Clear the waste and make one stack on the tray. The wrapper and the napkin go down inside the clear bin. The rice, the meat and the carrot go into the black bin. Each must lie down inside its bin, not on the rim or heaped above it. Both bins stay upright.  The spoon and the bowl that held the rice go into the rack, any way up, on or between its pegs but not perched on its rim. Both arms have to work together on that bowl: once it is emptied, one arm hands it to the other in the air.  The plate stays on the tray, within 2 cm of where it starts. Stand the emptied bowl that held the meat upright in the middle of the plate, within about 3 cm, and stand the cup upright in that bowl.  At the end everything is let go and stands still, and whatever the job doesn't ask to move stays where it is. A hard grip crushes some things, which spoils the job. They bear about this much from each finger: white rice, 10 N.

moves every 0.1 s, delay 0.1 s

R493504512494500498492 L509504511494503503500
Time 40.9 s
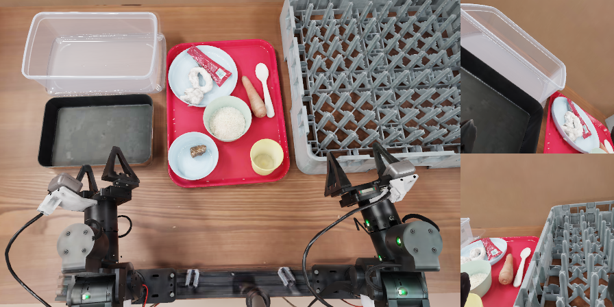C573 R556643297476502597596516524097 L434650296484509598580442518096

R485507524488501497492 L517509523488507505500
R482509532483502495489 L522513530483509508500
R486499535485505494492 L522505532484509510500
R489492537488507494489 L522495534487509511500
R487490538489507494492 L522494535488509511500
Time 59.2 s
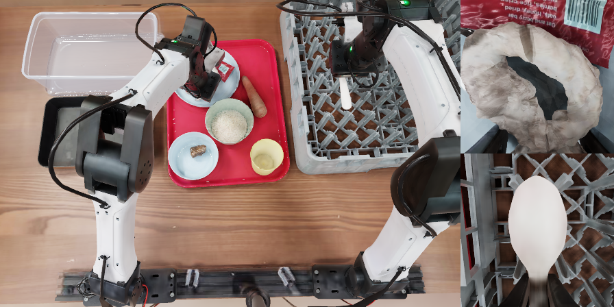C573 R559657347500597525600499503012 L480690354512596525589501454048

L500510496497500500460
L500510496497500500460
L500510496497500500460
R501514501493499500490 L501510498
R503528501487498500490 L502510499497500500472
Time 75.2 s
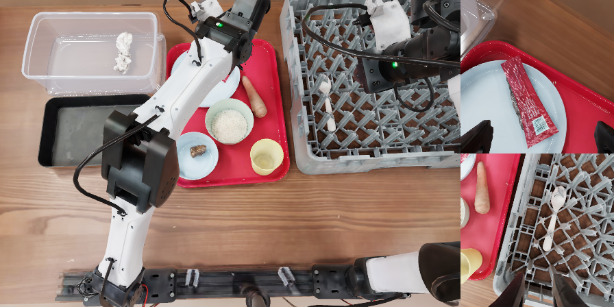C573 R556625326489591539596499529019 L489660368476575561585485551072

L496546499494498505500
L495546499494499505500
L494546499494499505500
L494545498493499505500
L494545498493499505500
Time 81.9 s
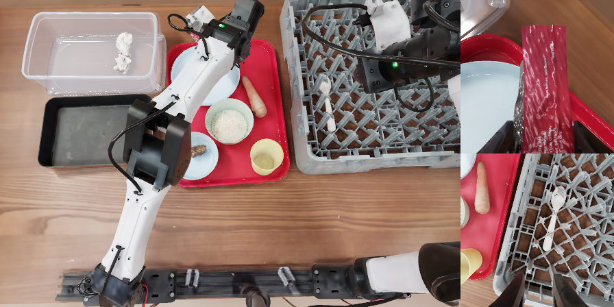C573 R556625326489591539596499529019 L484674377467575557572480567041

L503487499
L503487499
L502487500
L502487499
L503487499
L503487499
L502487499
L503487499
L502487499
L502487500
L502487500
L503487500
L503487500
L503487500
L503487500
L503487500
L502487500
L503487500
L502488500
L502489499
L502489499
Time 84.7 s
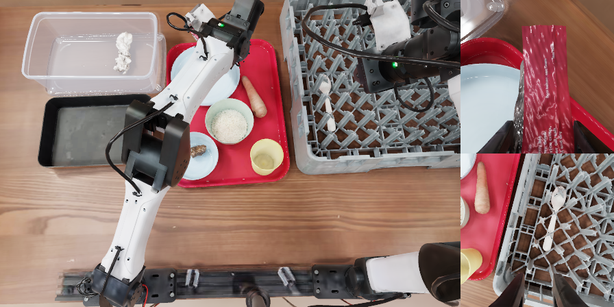C573 R556625326489591539596499529019 L484671377468574559571478567041

L500447500513494496490
L496450499513492496490
L495454499513491496490
L485458498510490497490
L476462497508489498490
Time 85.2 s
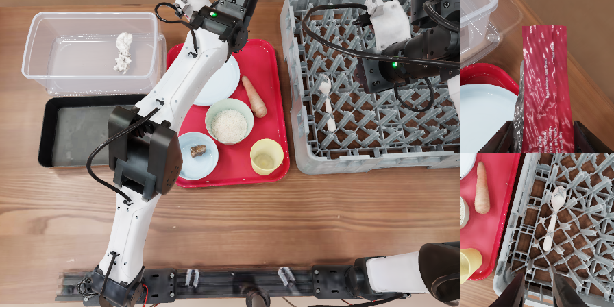C573 R556625326489591539596499529019 L482655378467567567565465567041

L466471497504490499490
L458478499502490500490
L451485499499490501490
L452490497498490502490
L456492497498491501490
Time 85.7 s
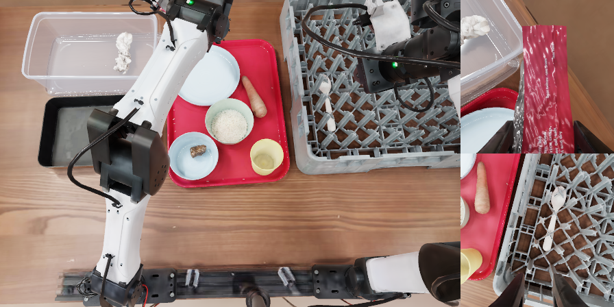C573 R556625326489591539596499529019 L469648377459566563556464574041

L458491496498492501490
L457491496498492501490
L456491496498492500490
L457492496498493500490
L458491497499493500490
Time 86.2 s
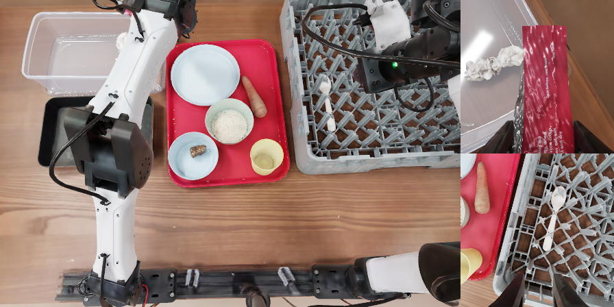C573 R556625326489591539596499529019 L450649376451569553548470583041

L459490497499494499490
L460491496499494499490
L461490497500495499490
L461490498501495499490
L461490497502496499490
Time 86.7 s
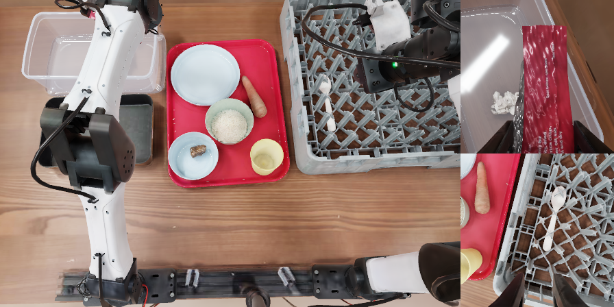C573 R556625326489591539596499529019 L432650374445571545537472589041

L460491497502496499490
L461496496501496500490
L461501497500495500490
L463510498499495499490
L465515500500494499490
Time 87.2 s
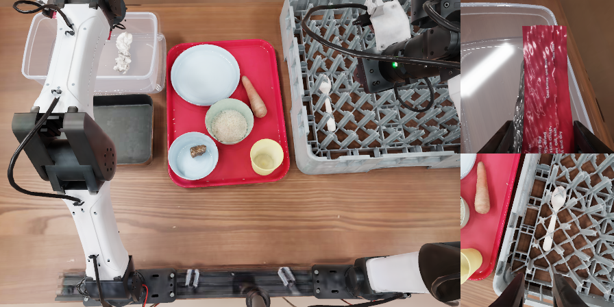C573 R556625326489591539596499529019 L414647373441569542527468591040

L470527504500494499490
L475539505498493499490
L483553507496493499490
L488564508496492499490
L492565509496492499490
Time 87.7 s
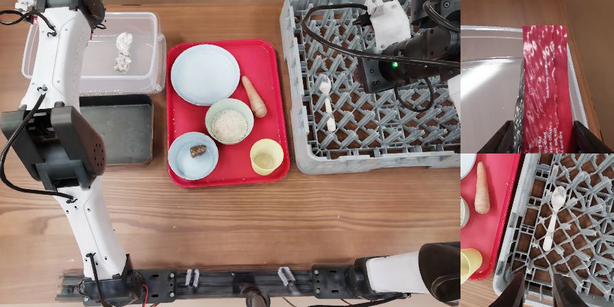C573 R556625326489591539596499529019 L402652375438567540519463591040

L494564506496491499490
L493561507497491500490
L493556509500490501490
L493550510501492501490
L493543509501493501490
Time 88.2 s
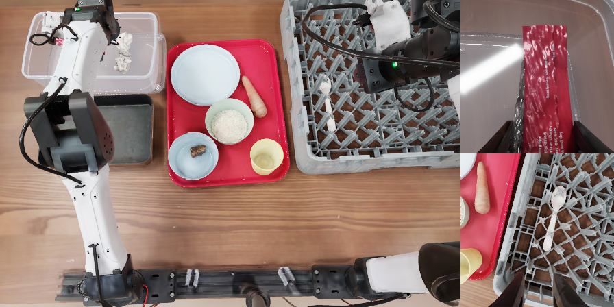C573 R556625326489591539596499529019 L401673378436570532510466593040

L494536507500495501490
L495532504500496501490
L495529502500497502490
L495525500499498502490
L496526495496498501490
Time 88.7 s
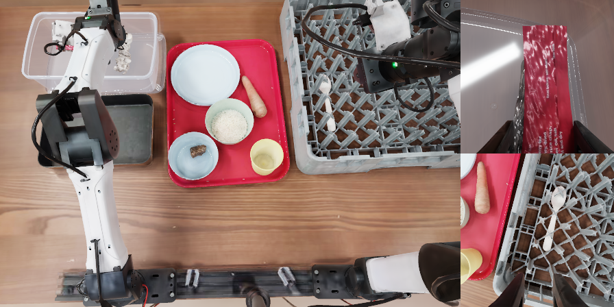C573 R556625326489591539596499529019 L400681382435568533506461592040

L497527493494498501490
L497526493494498501522
L497526493494499501522
L497524494495499501519
L497523494495499501500
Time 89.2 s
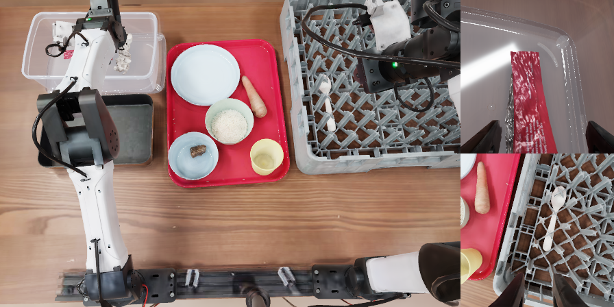C573 R556625326489591539596499529019 L400682382434568533506461592060

L497513494495499501500
L497502494495499501500
L497502495495499501500
L497500500
L496504500
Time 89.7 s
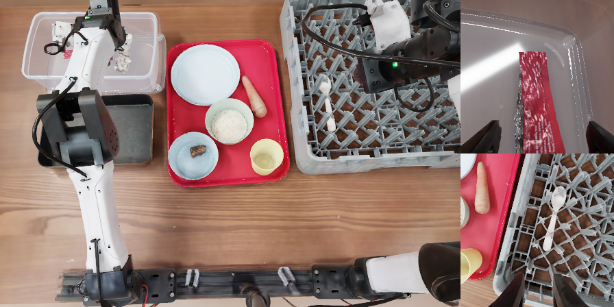C573 R556625326489591539596499529019 L400681381435569531506464593061

L497508498
L497509498
L497509498
L497509498
L497509498
L497509498
L497508498
L497508499
L498508499
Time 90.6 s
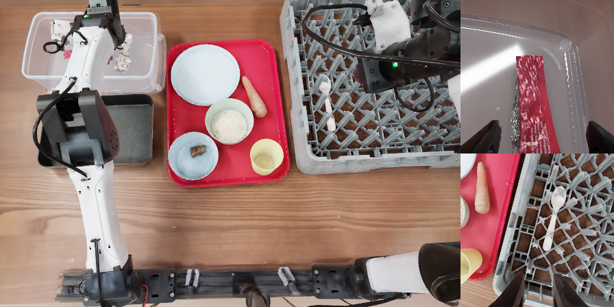C573 R556625326489591539596499529019 L399681381434568531506464593061

L499506499
L499506500
L499506500
L500506500
L500506499
L500506499
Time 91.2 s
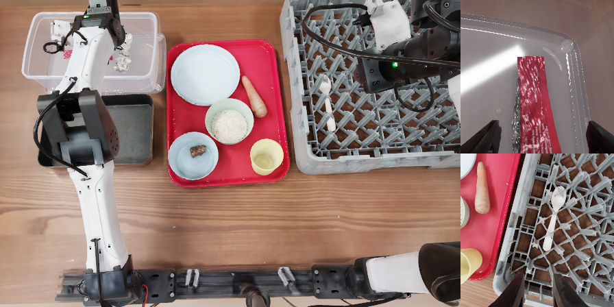C573 R556625326489591539596499529019 L399681381434568530506464593061

L500506499
L500506499
L500506499
L500506499
L500506499
L500505499
L500502500
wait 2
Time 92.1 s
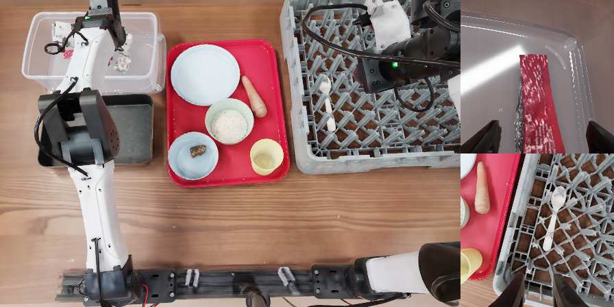C573 R556625326489591539596499529019 L399682380433569529506465594061

hold
hold
hold
L500486499501501501500
L500472498501503501500
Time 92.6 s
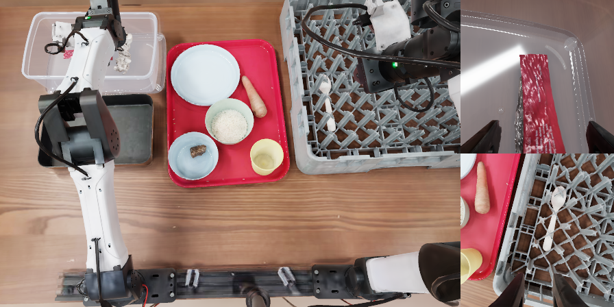C573 R556625326489591539596499529019 L399682380433569529506465594061

L501458497498508502500
L501445496496513503500
L501432498497516503500
L502429498497518503500
L506435496495520503500
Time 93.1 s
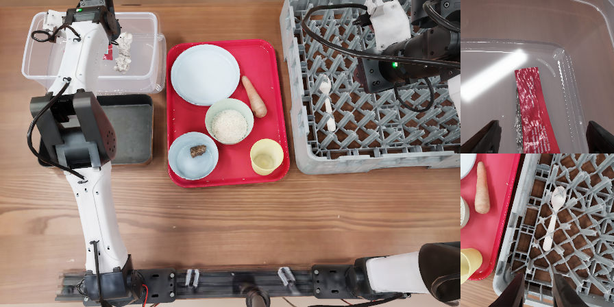C573 R556625326489591539596499529019 L399672379434568532515471594061

L509440495494522502500
L516445490493524503500
L521447486494525503500
L528457480494526503500
L535465477494527503500
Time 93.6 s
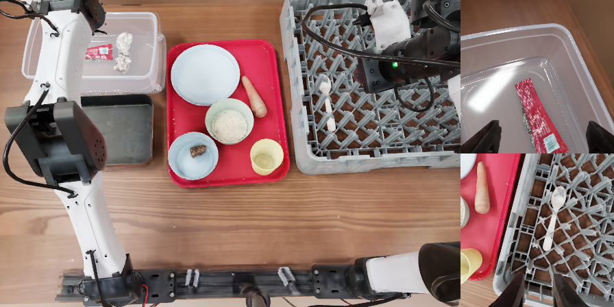C573 R556625326489591539596499529019 L401655375439569540538481591061

L540478474493526503500
L547486475494525503500
L550491475494524502495
L549493474495523502495
L546493474496522502495
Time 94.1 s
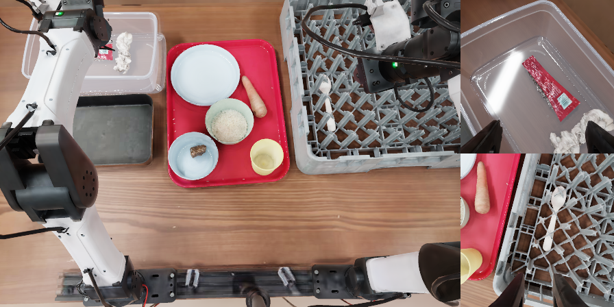C573 R556625326489591539596499529019 L412651364447571547560493579058

L545492473496521502500
L545492472496521501500
L545493472497521501500
L545494472497521501500
L545495472497521501500
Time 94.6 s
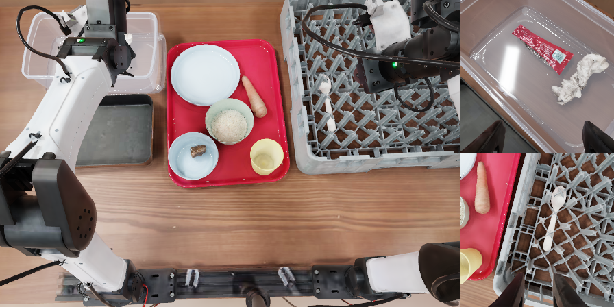C573 R556625326489591539596499529019 L427652353455573551576502565055

L544496472497521501494
L544497471497521501494
L544498471497521501500
L544498471497521501500
L543499470496520501500
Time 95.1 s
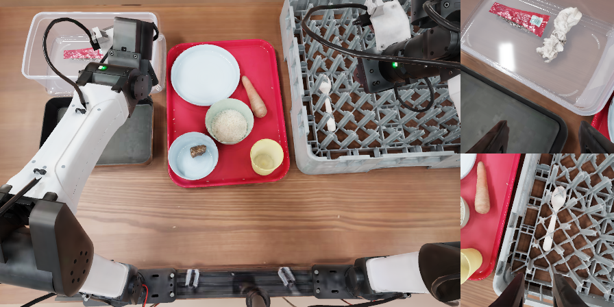C573 R556625326489591539596499529019 L441653342464575555588509546050

L543500469496520501500
L542501467495520501495
L541502466495520501495
L541502466495520500500
L541503466495520500500
